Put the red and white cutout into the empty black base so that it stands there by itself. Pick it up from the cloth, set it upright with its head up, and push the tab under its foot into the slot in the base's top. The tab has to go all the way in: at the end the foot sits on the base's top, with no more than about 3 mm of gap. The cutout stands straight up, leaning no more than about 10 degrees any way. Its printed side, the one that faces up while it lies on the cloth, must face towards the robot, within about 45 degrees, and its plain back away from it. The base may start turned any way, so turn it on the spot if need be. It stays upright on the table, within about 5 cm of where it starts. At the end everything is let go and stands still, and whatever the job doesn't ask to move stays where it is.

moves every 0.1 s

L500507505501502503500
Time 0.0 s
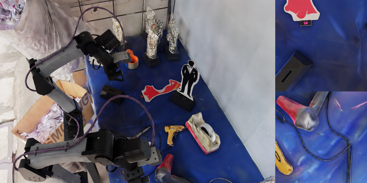C551 R504699323547588510521500402090 L479697438546588511523500403090

L500514510503505506500
L499526517505509511500
L498535524506513514500
L498527519505511511500
L496527519505513511500
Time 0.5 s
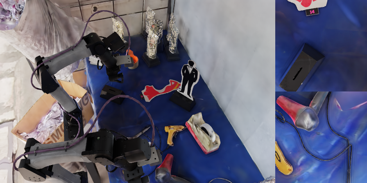C551 R504699323547588510521500402090 L479707444535593511513506401090

L494528519506515512500
L494526517505513511500
L492530518503515513500
L489532519503517513500
L489527516502514511500
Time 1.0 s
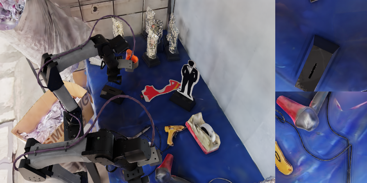C551 R504699323547588510521500402090 L477718451523597510497511401090

L486531515501516512500
L485532515500518513500
L486527513499515511500
L485528511498516512500
L484526509498516511500
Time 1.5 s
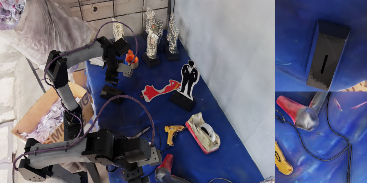C551 R504699323547588510521500402090 L473729457512599507479510403090

L483526508497515511500
L486520504497511509500
L487516503497510507500
L488514501497509506500
L486515501496508506500
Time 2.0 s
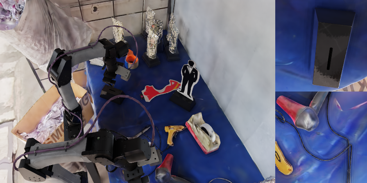C551 R504699323547588510521500402090 L469736460505600505466506406090

L487515501496508507500
L488513500496507506500
L490509499496505505500
L490509498496504505500
L489509497496504505500
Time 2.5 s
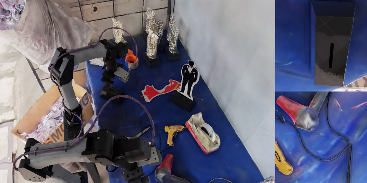C551 R504699323547588510521500402090 L468739461502600504460504408090

L489511497495505506500
L489510497495504505500
L490508496496503505500
L491505496496502504500
L492504495496501503500
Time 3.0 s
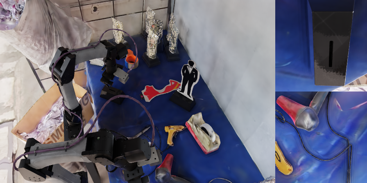C551 R504699323547588510521500402090 L466741461500600503457502410090

L493503495496501503500
L493503495496501503500
L493503495496501503500
L494503495497500503500
L494502494497500503500
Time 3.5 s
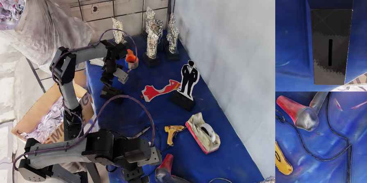C551 R504699323547588510521500402090 L466741461499600502456501410090

L496501494497500502500
L497501496
L498501497
hold
hold
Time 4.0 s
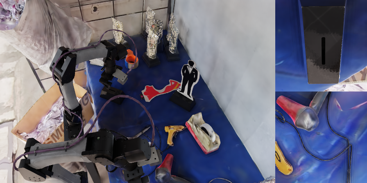C551 R504699323547588510521500402090 L464742460496600499456498410090

hold
hold
hold
R509499507503499499460 L501512500
R517498513505498497460 L500524501
R528496523509497496465 L501533502
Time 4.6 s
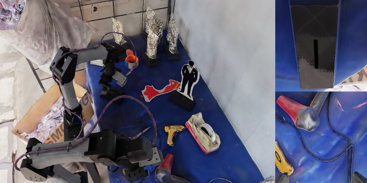C551 R506700324546588511521501402047 L462746458494600497456495410090

R536492532512496493485 L504535505503500497500
R537488534514496492492 L507532508504500496500
R537485536515496490500 L508527509504500496500
R537483538516496490500 L510523511505500496500
R538483541516495490500 L510522510504500496500
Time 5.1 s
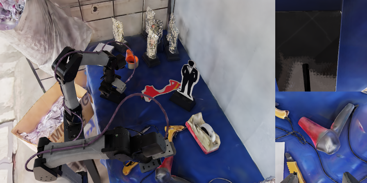C551 R517700335549584525526513404036 L461759458494600496457494410090

R530484532513496492500 L509515509504500496500
R528485533513496493500 L508512508504500497500
R528484536514496493500 L508509508504500497500
R531483543516494492500 L506511507503500497500
R525485535513495493500 L505509506502500498500
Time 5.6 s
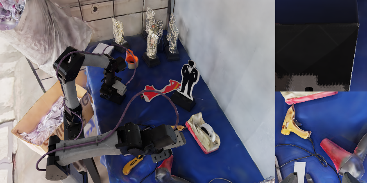C551 R527700346550578538531525408036 L462763458495600498457496410090

R524485536514495494500 L505505505502500498500
R524483539515494494500 L506502506502500498500
R527482547517493494500 L505501505502501498500
R522485537513494494500 L505501504
R520485538514493495500 L505501504502500498460
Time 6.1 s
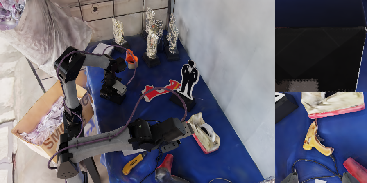C551 R535700359549571551536536414036 L462764459496600498456497410081

R519484541515493495500 L504500504502500499460
R521483549517491495500 L503500502501500499479
R516485540513492495500 L501500501501500500490
R514485540514492496500 L501498501501503500490
R514483542515492496500 L501496501501506500490
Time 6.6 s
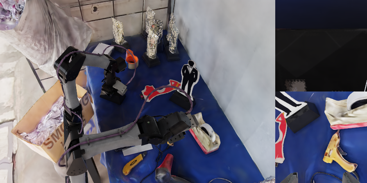C551 R540700371545563563542547422036 L463764459497600499456498410060

R515483551517490496500 L501493501501510500490
R511485541514491496500 L501493501501509500490
R509487542514491497500 L501493501501513500490
R507485543514490497500 L501494501501517500490
R508485551516488497500 L502494501501521499490
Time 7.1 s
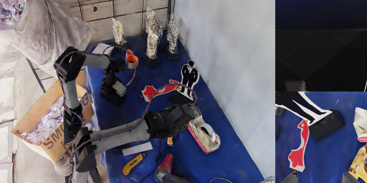C551 R544700386538554575548557434036 L463764459497600499444497417060

R505487542513490497500 L501494501501516499490
R502489542513490498500 L501494501501517500490
R500487543514489498500 L502494501501519499490
R500487550516487498500 L502494501501522499490
R500488540513489498500 L501494501500517500490
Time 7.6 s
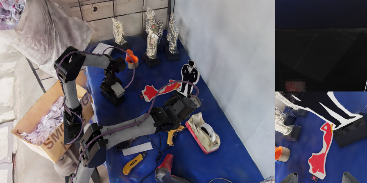C551 R544701401528544585553566448036 L463764459497600500428497431060

R497490540513488499500 L501494501500514500490
R494489541513488499500 L501494501500513500490
R492489547515486499500 L502494501500513499490
R487493551515484500500 L502495501500510499490
R484495551515483501500 L501496501500506499490
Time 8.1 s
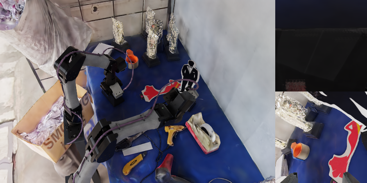C551 R542704416514534593556574464036 L463764459497600500419497441060

R484495547514484501500 L501498500500503500490
R483494544513483501500 L501498500500502500526
R481494542513483500500 L501497500500502500526
R482493535512485500500 L502487501500502500518
R483494527510488499500 L502476501
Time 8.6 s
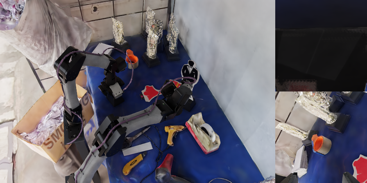C551 R536707431497524597556581482036 L463764459497600500418498442085

R489491517508491498500 L509464504501497499477
R494488510506494497500 L514455506501494499477
R498489506505496497500 L513458504500492499487
R499490506504497497500 L521466507500487499500
R499493505503497497500 L527477506499484499500
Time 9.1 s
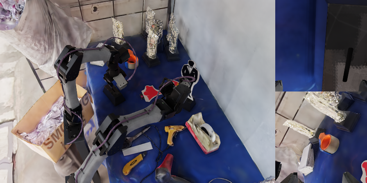C551 R534706433493520598557582487036 L471751465501600504423503436063

R499494505503497497500 L526486504498484500500
R498496504503498498500 L529490504498481500500
R498498503 L532488505498479499500
R498499502 L530488505498481499500
R498502502 L532489505498480498500
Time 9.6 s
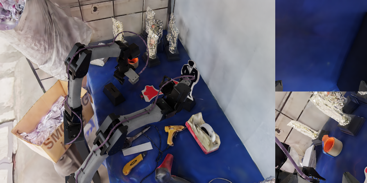C551 R534704434491517598559580491036 L484748470503600504437505423063

R499503501 L533490503498478498500
R500504500 L529491501498481499500
R501504499 L533492500498480498500
R501504499 L534492500497478498500
R501504499 L528493500498481498500
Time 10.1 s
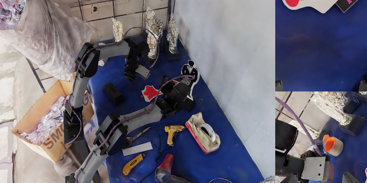C551 R534704435491517598559580491036 L498746474505600505456507411063

R501503499 L531494498498479498500
R500503499 L533495496497477498500
R500503499 L528495496498481498500
R500502499 L531498494497480497500
L532499493496477497500
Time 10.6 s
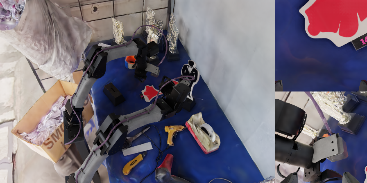C551 R533705434491518598558581491036 L511746474508600505477507403063

L527497495498481497500
L529499492497480497500
L530500489496478497500
L527498493497482497500
L525502490497482497500
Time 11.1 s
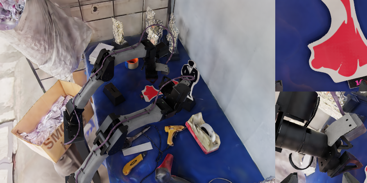C551 R533705434491518598558581491036 L523748473512599505498506400063

L520502488496482499500
L522501490497482498500
L516500491498487498500
L511501490497488499500
L510500491498489499500
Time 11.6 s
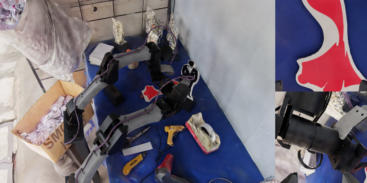C551 R533705434491518598558581491036 L530749471514599505514503401063

L512500493498489499500
L511502492498491499500
L509501492499492499500
L507500492499492500500
L509500493499492499500
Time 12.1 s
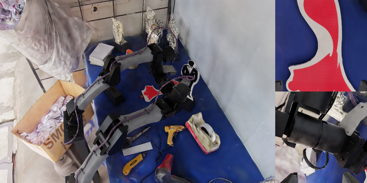C551 R533705434491518598558581491036 L533750469516599504523501403063

L510501493499493499500
L506501494499494500500
L503499495499496500500
L502497496
L501497496
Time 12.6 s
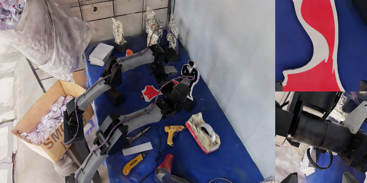C551 R533705434491518598558581491036 L535751468516599504528499404063

L501497497
L502497497
L502497497
L501498497
hold
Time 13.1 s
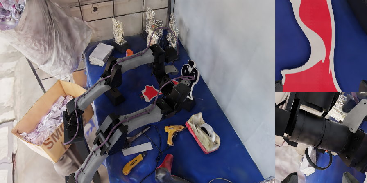C551 R533705434491518598558581491036 L536750467517599504529499404063

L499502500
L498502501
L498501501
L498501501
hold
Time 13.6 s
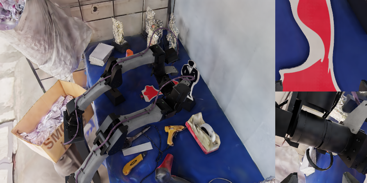C551 R533705434491518598558581491035 L535751467516599504529499404063

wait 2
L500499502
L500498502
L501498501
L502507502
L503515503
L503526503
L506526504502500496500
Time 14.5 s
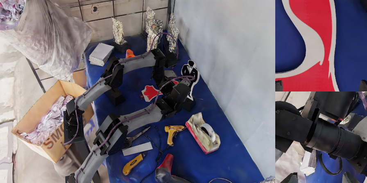C551 R533705434491518598558581491035 L533761466510599501529498404063

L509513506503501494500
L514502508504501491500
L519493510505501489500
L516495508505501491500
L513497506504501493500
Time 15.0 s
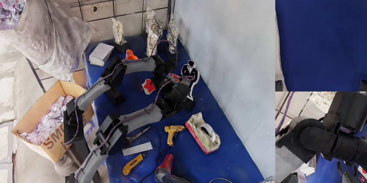C551 R533705434491518598558581491035 L534770466512599502529498404063

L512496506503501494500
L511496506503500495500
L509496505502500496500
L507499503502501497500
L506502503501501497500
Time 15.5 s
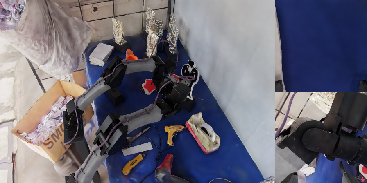C551 R533705434491518598558581491035 L536770467515599503529499404063

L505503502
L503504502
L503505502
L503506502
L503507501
